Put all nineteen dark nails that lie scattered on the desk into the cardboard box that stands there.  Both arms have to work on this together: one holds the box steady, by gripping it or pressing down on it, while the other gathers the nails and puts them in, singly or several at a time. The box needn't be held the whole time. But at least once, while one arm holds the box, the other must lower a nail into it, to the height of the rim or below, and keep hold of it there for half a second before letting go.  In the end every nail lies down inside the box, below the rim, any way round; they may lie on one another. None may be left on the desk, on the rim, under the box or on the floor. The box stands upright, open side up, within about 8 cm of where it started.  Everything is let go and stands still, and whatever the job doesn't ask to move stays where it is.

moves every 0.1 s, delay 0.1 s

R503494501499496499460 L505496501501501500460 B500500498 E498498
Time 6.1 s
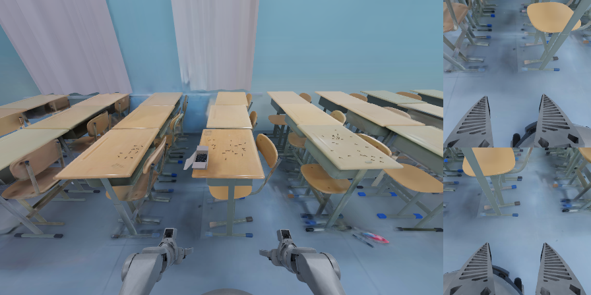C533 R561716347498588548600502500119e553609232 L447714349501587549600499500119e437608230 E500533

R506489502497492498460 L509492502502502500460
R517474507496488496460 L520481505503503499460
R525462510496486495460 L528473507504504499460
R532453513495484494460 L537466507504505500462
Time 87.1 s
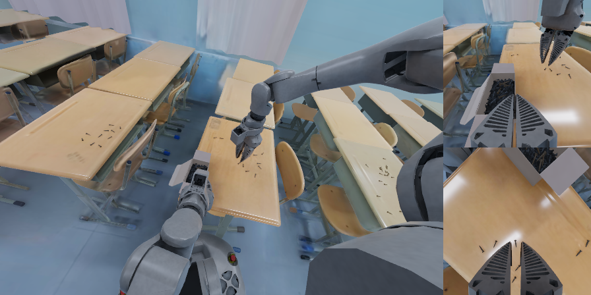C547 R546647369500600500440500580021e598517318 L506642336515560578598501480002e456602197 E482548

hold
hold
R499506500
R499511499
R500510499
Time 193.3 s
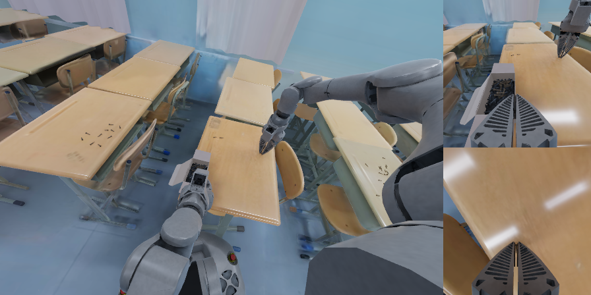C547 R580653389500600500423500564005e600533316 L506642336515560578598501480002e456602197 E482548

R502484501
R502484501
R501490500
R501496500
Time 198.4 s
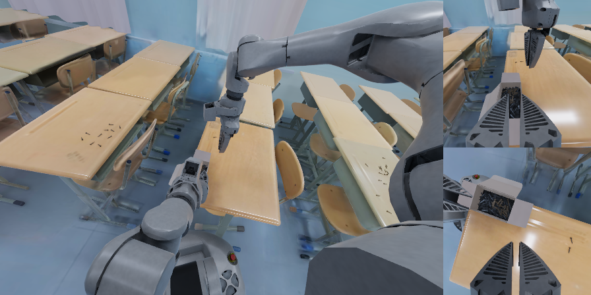C547 R526631369499600492485508599013e584519326 L497627335515560578598501481023e455603201 E482548

R549495542504501500500e522504490 L489494498e500500498
R549495541503501500500 L496498498
R550497538502501500500
R544499532502500499500
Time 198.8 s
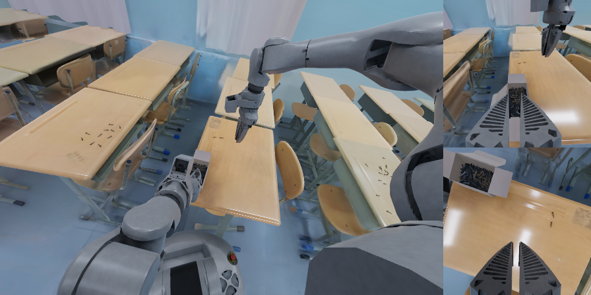C547 R545629386499600497485503599013e591520323 L494626335515560579598501481023e454603201 E482548

R536499527502500499500
R524500517
R517500510501501500500
R510501504 Le508499498
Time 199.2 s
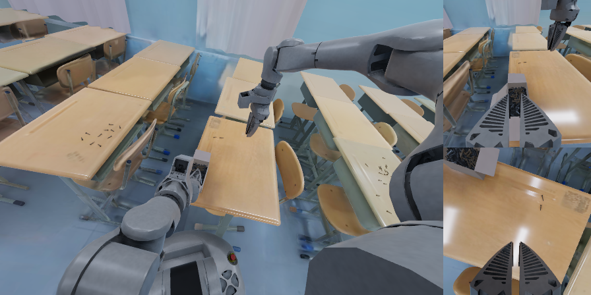C547 R554628393499600499485501599013e593521322 L494626335515560578598501480023e454603200 E482548

R506501502 Le508499498
R504501501e499495500 L504500500
R503501501e499495500 L502500500
R500497503
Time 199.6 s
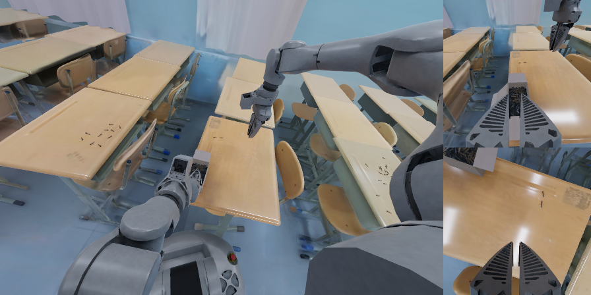C547 R556629393499600499486501599013e594521321 L494626334515560578598501481023e455603200 E482548

R500498503
R502499501
hold
hold
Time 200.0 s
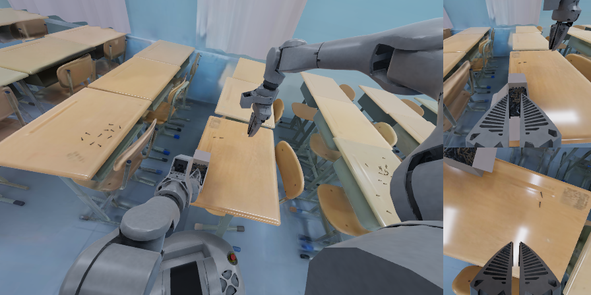C547 R556628394499600500486500599013e593521321 L494626335515560579598501481023e455603200 E482548

hold
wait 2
B500501505
B500502510
B501503515
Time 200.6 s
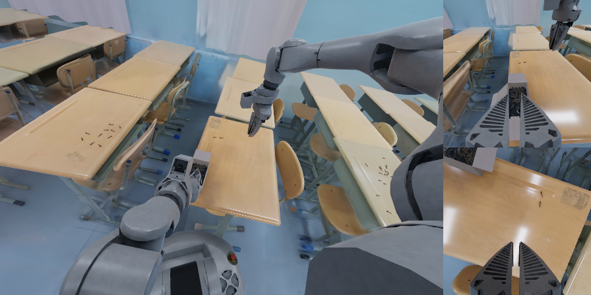C547 R556628394500600500485500599013e593520322 L493626335515560579598501481023e456603199 E482548

B501504518
B501505519
B501506519
B501506519
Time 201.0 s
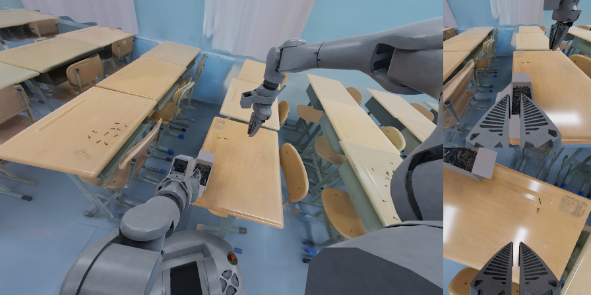C547 R554628394499600500485500599013e592520322 L493626335514560579598501482023e455603199 E482548

B501506519
B500506519
B500506519
B500506519
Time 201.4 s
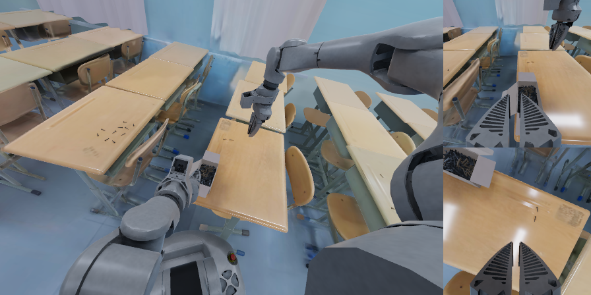C546 R552624397499600500484500599013e591517325 L491622337514560579598501482023e455599201 E482548

B500506519
B500506519
B500506519
B500506519
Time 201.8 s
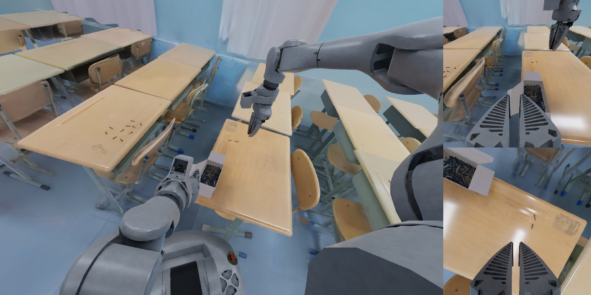C547 R555624397499600500484500599013e593517326 L494622337513560579598501483023e458599201 E482548

B500507519
B500507519
B500507519
B500506519
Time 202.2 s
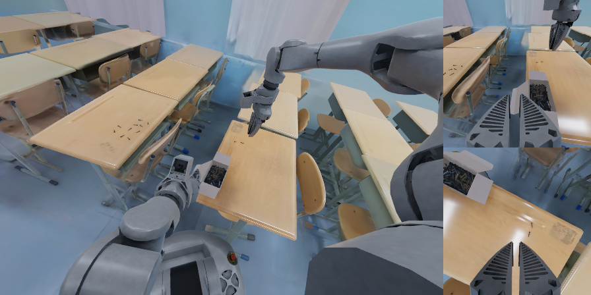C547 R555624397499600500484500599013e593517326 L494622337513560579598501483023e458599201 E482548

B500506519
B500506519
B500506519
B500506519
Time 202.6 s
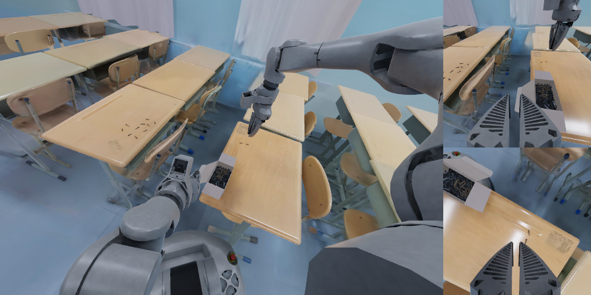C546 R552628399499600500483500599013e591520327 L491625338513560579599501483023e456602203 E482548

B500505514
B500504508
hold
hold
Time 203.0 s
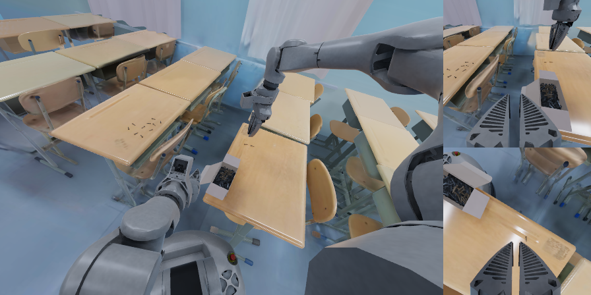C546 R555627398499600500485500599013e593519326 L494625338514560579598501482023e456602203 E482548

hold
hold
R500505502500498499508
R501509505500497499508
R503520510500497500506
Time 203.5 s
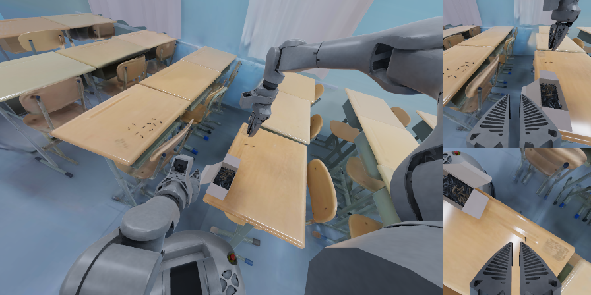C546 R555628399500600500483500599019e592521327 L494625338514560579598501481023e456602203 E482548

R504529514500496500500
R504534515500496499500
R504534515500496499500
R503526511500496499500
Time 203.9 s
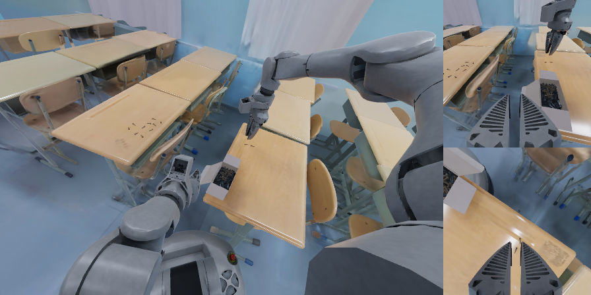C546 R557639406500600501478499598021e588527329 L494625338514560579598501481023e456602203 E482548

R502519506500497500500
R500514502
R501514500
R500509500e494502502
